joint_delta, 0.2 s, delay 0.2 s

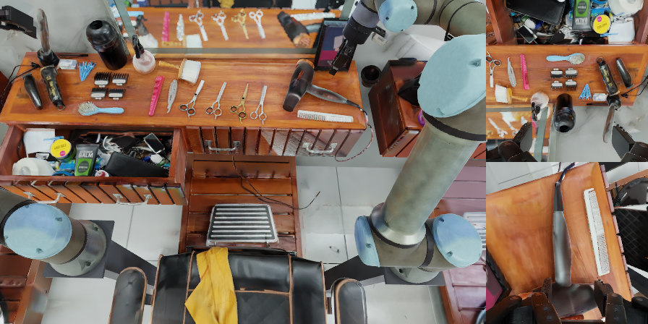R joints 89 -68 92 -105 -76 -69, 573 -280 139, -16 24 -96, -91 35 24, 51. L joints 72 -126 112 -104 -82 -15, 382 521 423, 48 -1 -88, 1 100 0, 88. Camera -162 24 925, 44 -1 -90, 2 -100 2

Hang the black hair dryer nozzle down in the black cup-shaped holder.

R505524501486506503501
